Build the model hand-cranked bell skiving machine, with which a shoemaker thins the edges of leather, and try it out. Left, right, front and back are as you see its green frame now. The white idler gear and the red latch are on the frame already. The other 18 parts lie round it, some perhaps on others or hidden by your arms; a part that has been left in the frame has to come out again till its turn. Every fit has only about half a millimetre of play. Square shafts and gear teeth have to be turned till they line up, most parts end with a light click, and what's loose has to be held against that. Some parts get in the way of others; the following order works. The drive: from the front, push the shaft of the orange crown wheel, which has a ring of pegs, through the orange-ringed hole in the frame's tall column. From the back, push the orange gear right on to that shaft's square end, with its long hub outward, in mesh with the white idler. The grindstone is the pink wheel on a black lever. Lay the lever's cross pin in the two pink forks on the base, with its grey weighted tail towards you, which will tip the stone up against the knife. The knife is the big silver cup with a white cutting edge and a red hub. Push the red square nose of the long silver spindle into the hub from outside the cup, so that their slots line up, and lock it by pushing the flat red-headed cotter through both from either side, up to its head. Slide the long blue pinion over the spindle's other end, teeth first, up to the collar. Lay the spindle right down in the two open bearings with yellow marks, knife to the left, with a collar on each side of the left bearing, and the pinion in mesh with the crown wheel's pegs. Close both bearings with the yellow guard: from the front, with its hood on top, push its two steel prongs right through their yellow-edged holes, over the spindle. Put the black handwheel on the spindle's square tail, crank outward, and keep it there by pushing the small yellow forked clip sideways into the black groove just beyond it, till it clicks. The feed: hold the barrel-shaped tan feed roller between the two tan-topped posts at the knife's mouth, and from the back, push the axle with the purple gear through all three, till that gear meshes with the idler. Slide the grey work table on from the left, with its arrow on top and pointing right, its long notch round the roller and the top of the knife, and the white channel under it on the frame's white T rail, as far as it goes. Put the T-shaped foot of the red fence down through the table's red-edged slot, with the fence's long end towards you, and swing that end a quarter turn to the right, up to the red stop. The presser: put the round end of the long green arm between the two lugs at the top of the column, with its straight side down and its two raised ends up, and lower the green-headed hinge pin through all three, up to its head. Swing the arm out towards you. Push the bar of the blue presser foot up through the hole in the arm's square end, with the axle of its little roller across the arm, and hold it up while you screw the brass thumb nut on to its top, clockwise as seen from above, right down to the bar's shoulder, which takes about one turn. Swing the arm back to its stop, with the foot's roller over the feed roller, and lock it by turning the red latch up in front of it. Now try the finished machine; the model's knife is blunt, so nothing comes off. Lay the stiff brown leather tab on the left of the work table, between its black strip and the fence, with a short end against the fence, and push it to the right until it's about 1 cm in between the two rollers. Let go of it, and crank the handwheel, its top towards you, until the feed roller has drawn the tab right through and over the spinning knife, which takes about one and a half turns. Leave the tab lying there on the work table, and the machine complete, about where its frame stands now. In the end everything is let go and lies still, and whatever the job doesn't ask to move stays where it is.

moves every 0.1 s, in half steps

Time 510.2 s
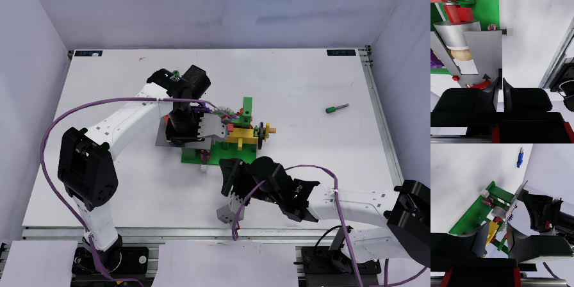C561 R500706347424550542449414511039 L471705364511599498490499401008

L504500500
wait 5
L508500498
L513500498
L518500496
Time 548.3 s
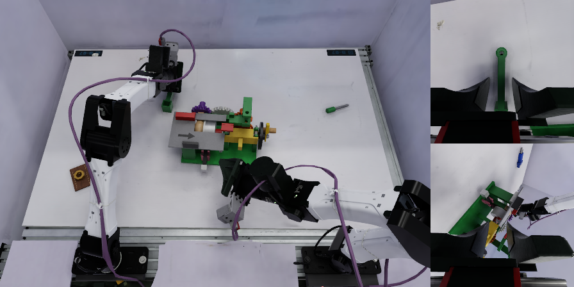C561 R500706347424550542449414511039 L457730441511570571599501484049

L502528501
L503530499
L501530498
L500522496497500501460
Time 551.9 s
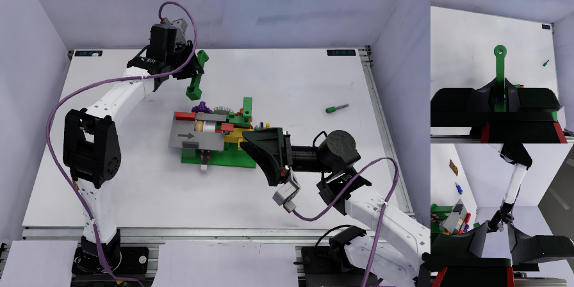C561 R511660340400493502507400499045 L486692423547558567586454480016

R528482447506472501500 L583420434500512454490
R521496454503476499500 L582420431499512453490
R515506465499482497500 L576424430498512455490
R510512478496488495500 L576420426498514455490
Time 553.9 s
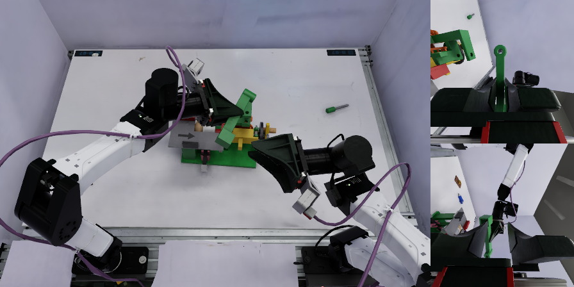C561 R515658333401493488507400498045 L513667366593521531526404487016

L513458404484526475490
L511462419487524479490
L510468430489520482490
L508472440490518485490
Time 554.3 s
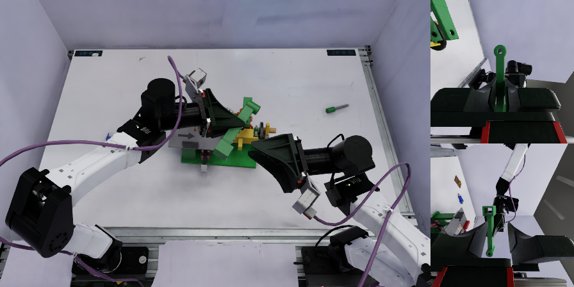C561 R515658333401493488508400498045 L513664356597515522517402491016

L507476447492516486490
L506478453492514489490
L504480456494514490490
L505482459494514490490
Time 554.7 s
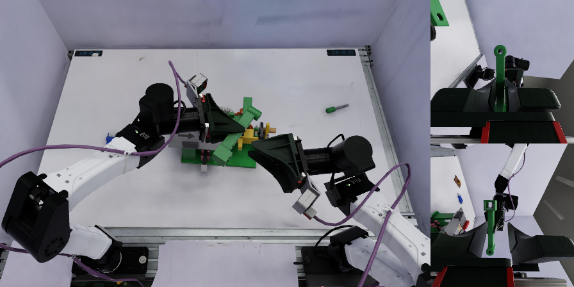C561 R515658333401493488508400498045 L513663352598512518513401493016

L505482459494512490490
L506484464495512493490
L507484467495510493490
L505484471497510494490
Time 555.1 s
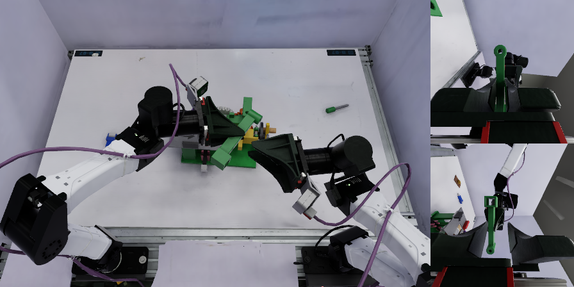C561 R515658333401493488508400497045 L513662349598510515511401495016

L506486473497508494490
L505488475497508496490
L506488478497508496490
L505488480499508497490
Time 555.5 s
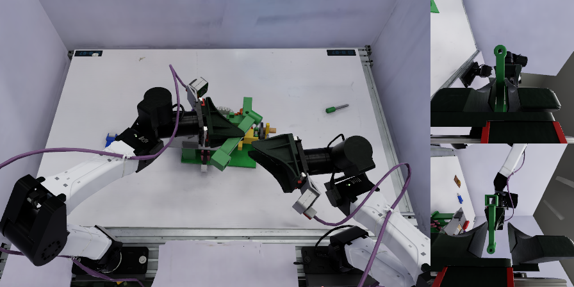C561 R515658333401493488508400497045 L513662348598510514511401495016

L506490481497506496490
L506490481497506496490
L504490484499506497490
L501492489
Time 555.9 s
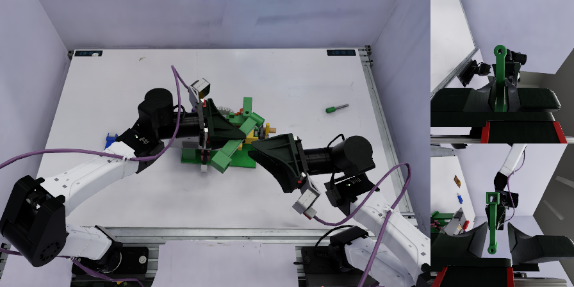C561 R515658333401493488508400497045 L514661346599509512509401496016

L500496496
hold
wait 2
R496496500504500500500
R488492500508500502500
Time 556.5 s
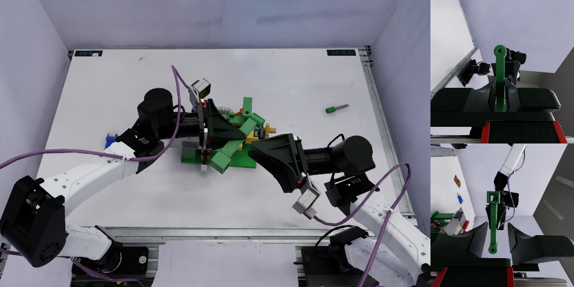C561 R515658333401493488508400497045 L514661346599508511509400496016

R490490501508500502500
R491492504506500501500
R496492507505504503500
R498492508505504503500
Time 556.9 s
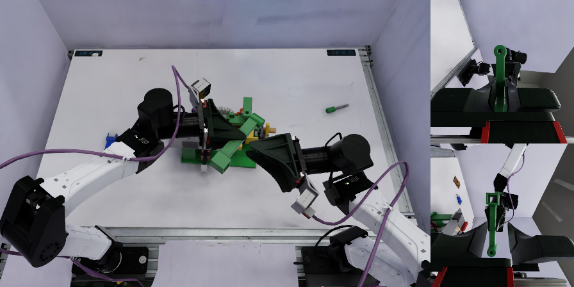C561 R514657333401493486508400496045 L514661346599508511509400496016

R499494506503504502500
R499494506503504502500
R494496506
R491498504
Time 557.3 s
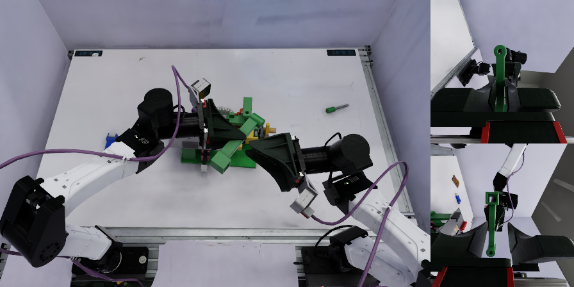C561 R513657333401492487509401494045 L514661346599508511509400496016

R476508505499502502500
R467518509496502500500
R472518509
R473514512
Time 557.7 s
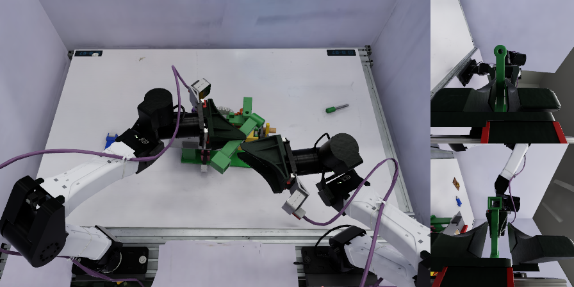C561 R509659333401492486509400496045 L514661346599508511509400496016

R476512514498504499500
R477506508
R479506509
R482500508
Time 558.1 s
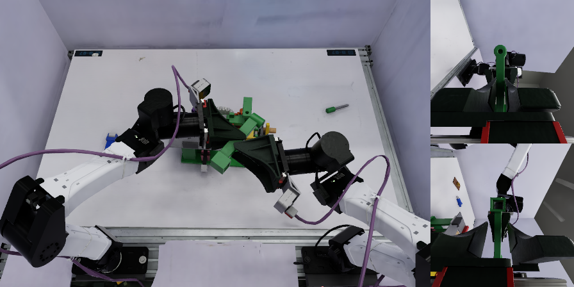C561 R505660334401492487508400497045 L514661346599508511509400496016

R481498505
R484498507
R484500507
R484502507
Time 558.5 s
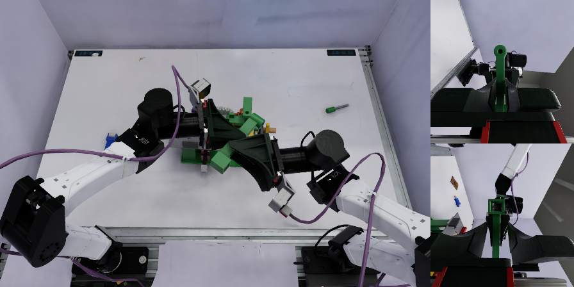C561 R502660335401492487509400496045 L514661346599508511509400496016

R485502506
R489504503
R495504504
R499504502
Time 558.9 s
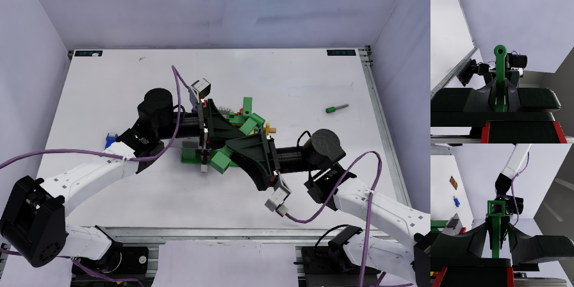C561 R501659335401492487509400496045 L514661346599508511509400496016

hold
hold
hold
R499502502498500499460
R500502500498500499460
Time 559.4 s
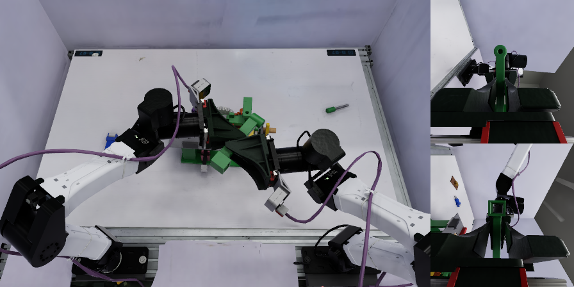C561 R501660335401492487508400496025 L514660346599508511509400496016

R500500500500500500467
R500502500500500500485
R500502500500500500485
R500500500500500500485
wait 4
L499500502500500500522
L499500502500500500522
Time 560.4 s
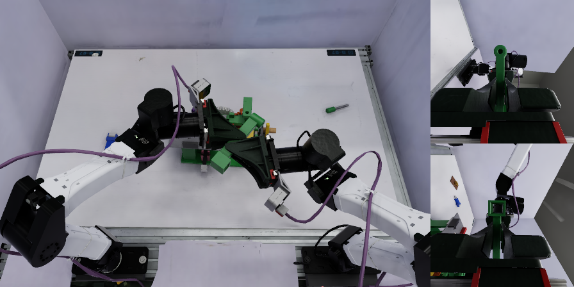C561 R501660335401492487508400497016 L514660346599508511509400496026

L499500502500500500521
hold
R500496500 L496494503501500498500
R500496500 L493488505504498497500
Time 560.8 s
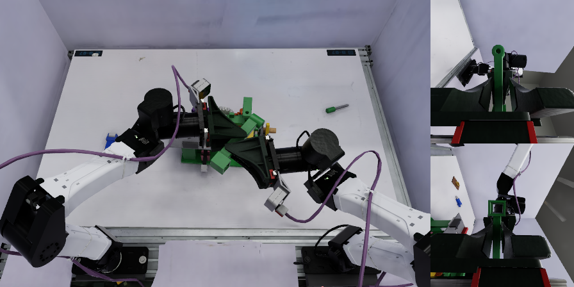C561 R501661335401493488507400497016 L514660346599508511509400496037

R500496500 L493486505
R501494498 L491486504
R501494498 L494488503
R501494498 L494490503
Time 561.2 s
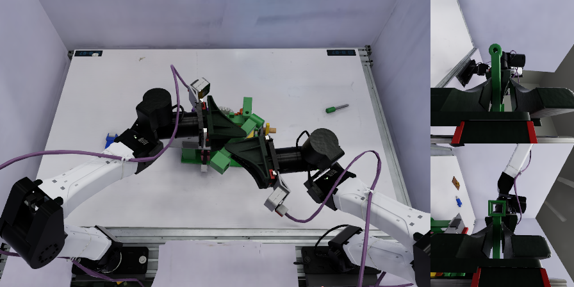C561 R501661335401493488507400497016 L514659345599507511508400495037

R501494498 L495492504
R501494498 L495494504
R501496498 L485492506
L475490509
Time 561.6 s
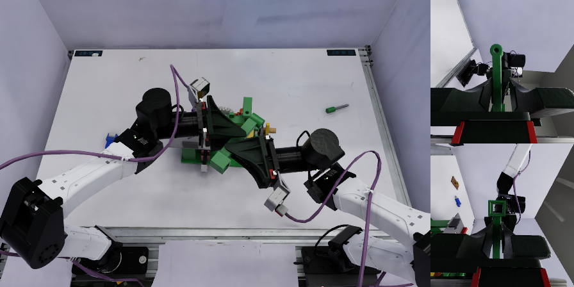C561 R501660335401492487508400497016 L513659346599507512508400495037

L461486508
L456488505499502502500
L459494500498504503500
L468498496497506505500
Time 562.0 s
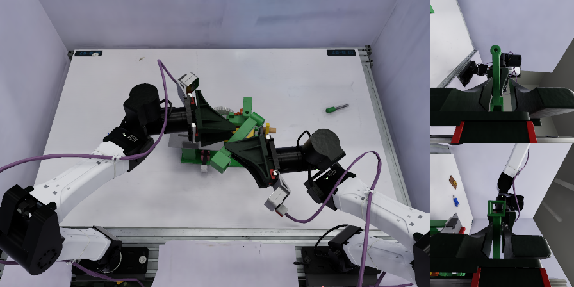C561 R501659335401492487509401495016 L507656348599506514507400494037

R500506500 L475500495498506503500
R500506500 L478500494498506503500
R500506500 L479502497498504503500
R500506500 L478502499498504503500
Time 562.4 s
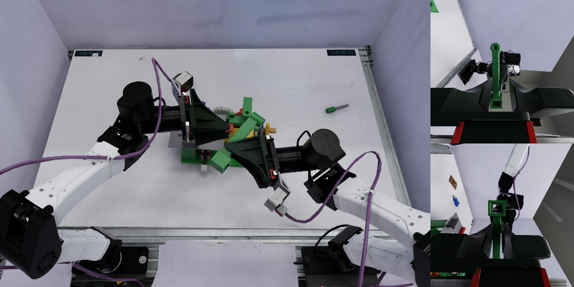C561 R501659335401492487509401495016 L504656348599507513507400495037

R500504500 L478500499498504503500
L479502497498504503500
L485502498498504503500
L491502495
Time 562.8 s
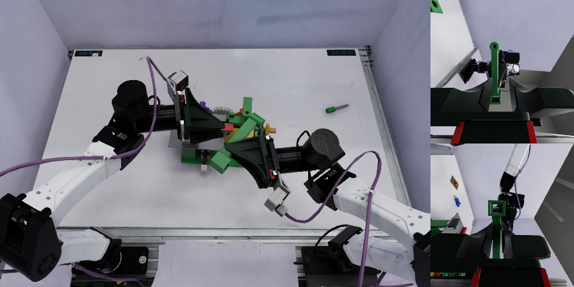C561 R501660335401492487508400496016 L502655348599507513508400495037

L496504495
L495504497
L495504497
L497504498
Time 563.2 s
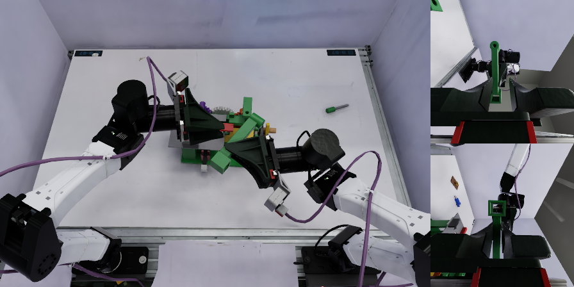C561 R501660335401492487508400496016 L501656348599508512508400496037

L497502498
hold
hold
L497498498505500503500
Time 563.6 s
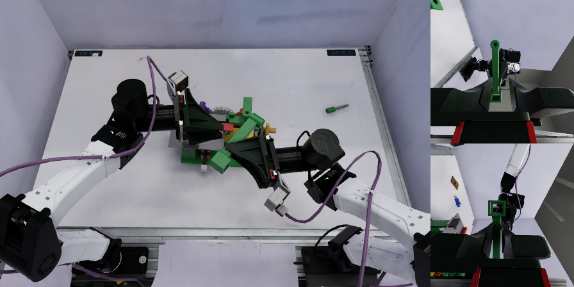C561 R501660335401492487508400496016 L501656348599508511509401496037

L493496496512498502500
L484490491527498506500
L478486486536496509500
L473488483546496512500
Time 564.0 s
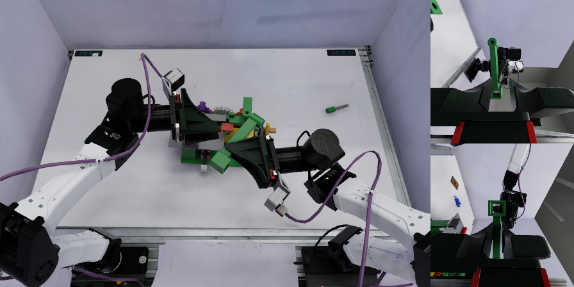C561 R501660335401492487508400496016 L499653346599509512511402484037

L472490480549496514500
L473502483550494517500
L473510487549494518500
L474518490550492521500
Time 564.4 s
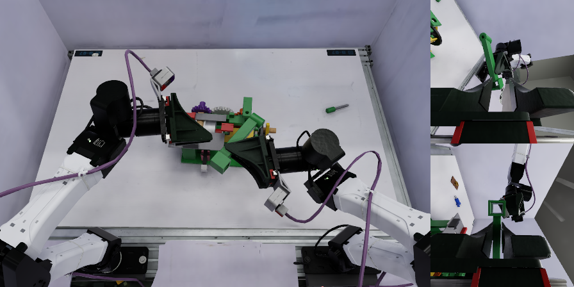C561 R501660335401492487508400496016 L494650340598510514515410459037

L473520492550492521500
L474522490550492521500
L474522490550494521500
L473526492550494521500
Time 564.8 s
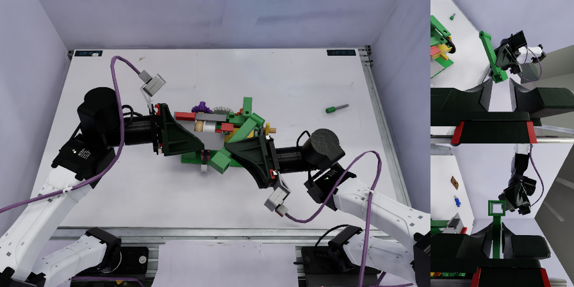C561 R501660335401492487508400496016 L490650336598513518522425437037

L474530493549494523500
L477534496551494524500
L479540497550494526500
L481548501548494525500
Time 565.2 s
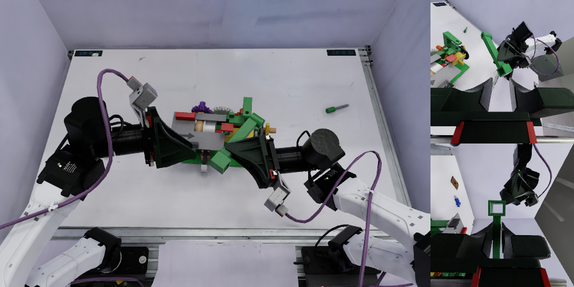C561 R501660335401492487508400496016 L486651333596515523528447420037

L484554500547496526500
L486564501544496527500
L486572504543496529500
L488576509542496531500
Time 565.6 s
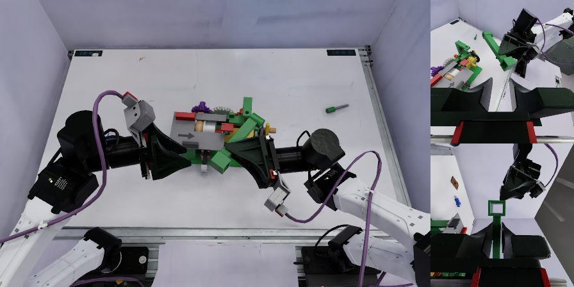C561 R501660335401492487508400496016 L483654330595517527531473409037

L487576511542496531500
L487574515542498531500
L487574515543498529500
R497500505496500500490 L490576517542498531500
